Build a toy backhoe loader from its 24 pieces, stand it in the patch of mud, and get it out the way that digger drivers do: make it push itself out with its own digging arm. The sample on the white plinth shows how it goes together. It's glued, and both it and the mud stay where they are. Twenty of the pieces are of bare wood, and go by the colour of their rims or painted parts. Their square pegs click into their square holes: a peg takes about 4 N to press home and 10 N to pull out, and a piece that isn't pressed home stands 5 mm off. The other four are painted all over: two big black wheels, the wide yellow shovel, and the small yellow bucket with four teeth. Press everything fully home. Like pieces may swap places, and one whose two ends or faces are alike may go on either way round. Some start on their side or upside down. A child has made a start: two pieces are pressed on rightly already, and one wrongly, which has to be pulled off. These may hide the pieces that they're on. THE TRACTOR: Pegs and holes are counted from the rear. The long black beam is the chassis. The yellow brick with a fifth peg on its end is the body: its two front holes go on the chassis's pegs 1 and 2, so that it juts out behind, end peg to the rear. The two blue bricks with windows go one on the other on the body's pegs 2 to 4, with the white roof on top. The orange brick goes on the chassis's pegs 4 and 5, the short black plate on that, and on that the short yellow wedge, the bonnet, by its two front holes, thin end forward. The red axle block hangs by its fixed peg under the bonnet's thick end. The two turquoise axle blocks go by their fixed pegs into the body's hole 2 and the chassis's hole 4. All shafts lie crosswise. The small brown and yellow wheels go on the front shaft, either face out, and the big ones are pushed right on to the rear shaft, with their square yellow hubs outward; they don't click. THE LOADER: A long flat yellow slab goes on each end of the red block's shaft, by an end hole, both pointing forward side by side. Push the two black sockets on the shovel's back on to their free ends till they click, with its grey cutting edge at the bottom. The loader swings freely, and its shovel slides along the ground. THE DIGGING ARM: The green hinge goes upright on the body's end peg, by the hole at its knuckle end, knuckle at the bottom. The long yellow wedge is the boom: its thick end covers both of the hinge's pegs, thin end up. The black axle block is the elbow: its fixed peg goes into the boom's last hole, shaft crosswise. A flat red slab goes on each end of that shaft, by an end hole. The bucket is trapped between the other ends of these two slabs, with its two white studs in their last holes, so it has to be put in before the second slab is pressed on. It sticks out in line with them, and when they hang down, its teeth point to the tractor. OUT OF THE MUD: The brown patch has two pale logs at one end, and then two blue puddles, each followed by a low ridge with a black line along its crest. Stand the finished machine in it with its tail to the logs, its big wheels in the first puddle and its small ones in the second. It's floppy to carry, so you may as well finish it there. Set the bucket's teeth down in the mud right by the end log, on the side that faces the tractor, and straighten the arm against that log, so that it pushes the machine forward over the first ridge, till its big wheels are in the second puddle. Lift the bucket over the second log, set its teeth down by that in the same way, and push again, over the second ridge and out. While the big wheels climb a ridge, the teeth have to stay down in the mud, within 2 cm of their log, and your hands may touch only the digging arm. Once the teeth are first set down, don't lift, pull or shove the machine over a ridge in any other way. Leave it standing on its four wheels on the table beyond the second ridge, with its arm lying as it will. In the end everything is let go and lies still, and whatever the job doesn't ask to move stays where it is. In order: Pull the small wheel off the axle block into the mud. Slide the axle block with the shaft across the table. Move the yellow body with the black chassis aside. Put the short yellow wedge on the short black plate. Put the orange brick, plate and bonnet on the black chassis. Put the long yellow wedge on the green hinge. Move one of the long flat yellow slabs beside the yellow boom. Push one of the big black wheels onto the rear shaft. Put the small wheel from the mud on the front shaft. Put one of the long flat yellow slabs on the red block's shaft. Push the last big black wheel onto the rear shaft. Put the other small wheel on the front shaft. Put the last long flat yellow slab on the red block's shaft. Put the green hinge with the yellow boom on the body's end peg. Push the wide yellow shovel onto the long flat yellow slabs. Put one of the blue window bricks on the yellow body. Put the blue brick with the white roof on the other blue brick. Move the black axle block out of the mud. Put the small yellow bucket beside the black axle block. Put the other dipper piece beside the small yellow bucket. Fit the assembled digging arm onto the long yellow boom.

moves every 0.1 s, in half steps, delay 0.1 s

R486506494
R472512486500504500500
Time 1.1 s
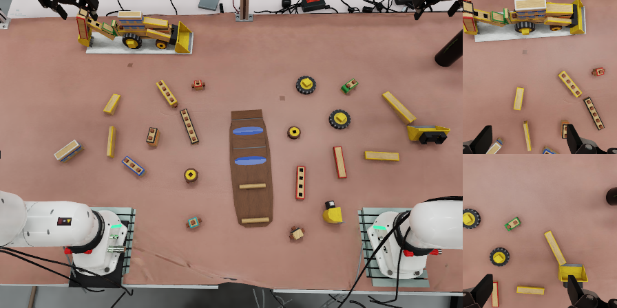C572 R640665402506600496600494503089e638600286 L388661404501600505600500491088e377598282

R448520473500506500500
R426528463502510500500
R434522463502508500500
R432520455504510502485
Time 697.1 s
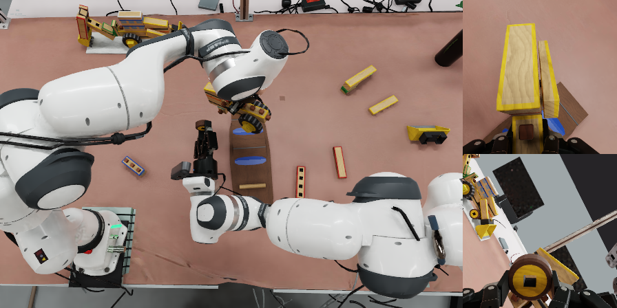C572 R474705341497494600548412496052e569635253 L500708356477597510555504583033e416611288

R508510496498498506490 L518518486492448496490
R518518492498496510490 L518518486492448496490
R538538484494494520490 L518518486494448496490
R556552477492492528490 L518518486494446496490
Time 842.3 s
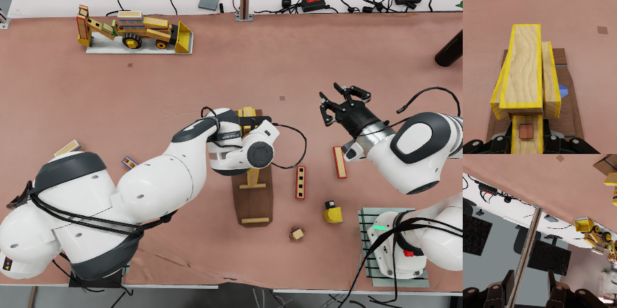C572 R566680356462531587415525454044e659603232 L511750343497589546600501504040e436621260

L498508494
L494498492
L494478484
L494458478
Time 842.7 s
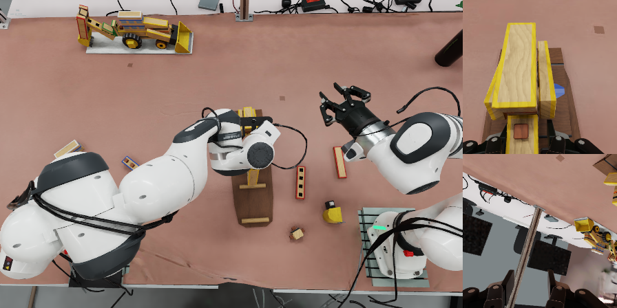C572 R566680356462531587415525454044e659603232 L512750343498589546600500503044e436622260

L492442472
L488430468
R508500508498504502500e486498494 L484442470
R514502516496508506500e482498494 L480458474
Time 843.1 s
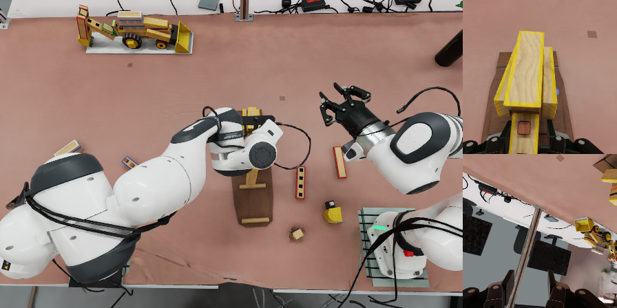C572 R566680356462531587415525454044e659603232 L514746342499588547600500503044e435620259

R528502530494518510500 L476476480
R538504542492524514500 L474488484
R549508554488534520540 L474492486
R557512567484542524540 L474492486
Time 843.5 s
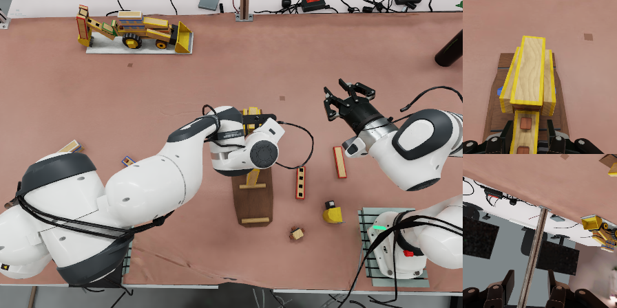C572 R571679360467531589410519460045e656602231 L515742341499589546600499504044e432618259

R563518575484548526540 L478490486
R567524579484550526531 L482490488
R573530577482552526519 L484494492
R577534575482552526507 L488500498
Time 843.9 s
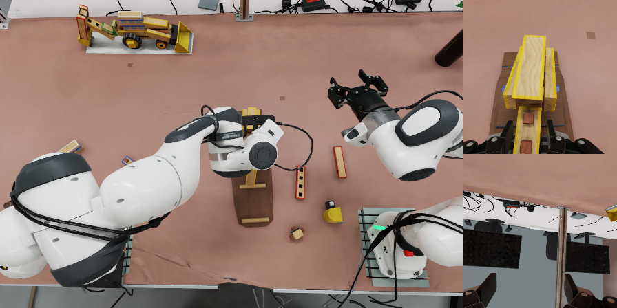C572 R580678368482532593402504480086e653601232 L513741339498589546600500504044e431616259

R557532555486538518500 L492504502
R559534553486538518500 L498504504
R567534553486542522500 L502504504
R556532543488534516500 L506502504
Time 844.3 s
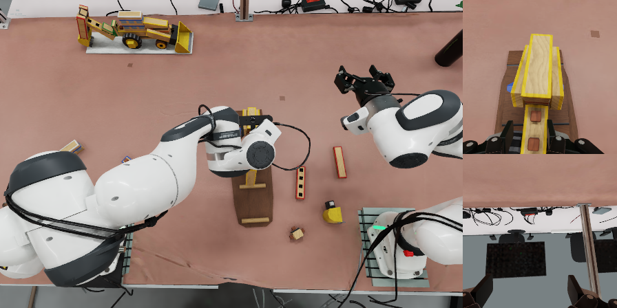C572 R588680375494536593400494496089e650600235 L511741339497589545600501504044e429615259

R564534543488538516500 L506502504
R574538543486542520500 L506502504
R560536535488536514500 L506502504
R568540535488538516500 L506502504
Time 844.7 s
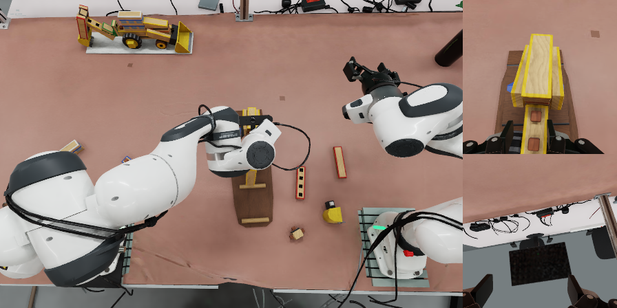C572 R598681381507540592403482516089e648599239 L511741339497589545600501504044e429615259

R576544533488542518500 L506502504
R564542527488536514500 L506502504
R570544527488538514500 L506502504
R580546529486544518500 L506502504
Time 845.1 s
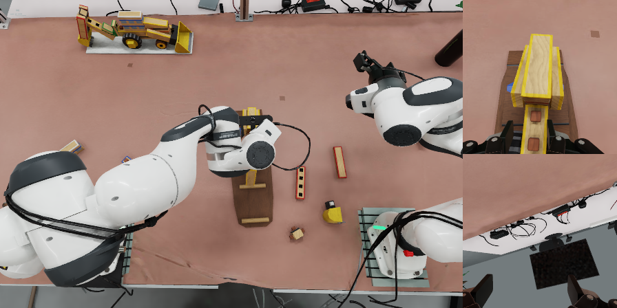C572 R607683385518543588409474531089e647598242 L511741339497589545600501504044e429615259

R566542523488536514500 L504502502
R572546521488540514500 L504504502
R580552519486544516500 L502504502
R564548513488536512500 L502504502
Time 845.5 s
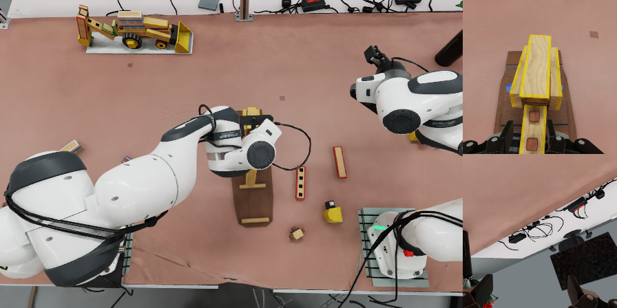C572 R616685388527547584417468545089e646597244 L512740339498589545600500504044e429615259

R570552511486538514500 L502504502
R580556507486544516500
R566550505488536512500
R572552503488540512500
